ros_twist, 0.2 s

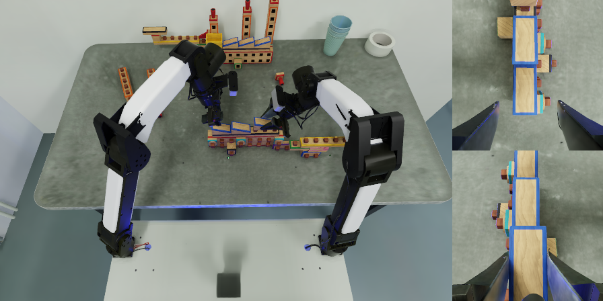R 358 -120 116, -1 70 -71, 100 2 0, 31. L 352 23 167, -1 -25 -97, -100 -2 1, 53. Camera -125 -9 823, 48 1 -88, -1 -100 -1

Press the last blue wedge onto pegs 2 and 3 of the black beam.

right_twist: {linear: {x: -0.004, y: 0.007, z: 0.000}, angular: {x: 0.00, y: 0.00, z: 0.00}}
right_gripper: {position: 0.000}
left_twist: {linear: {x: 0.000, y: 0.000, z: 0.000}, angular: {x: 0.00, y: 0.00, z: 0.00}}
left_gripper: {position: 0.054}
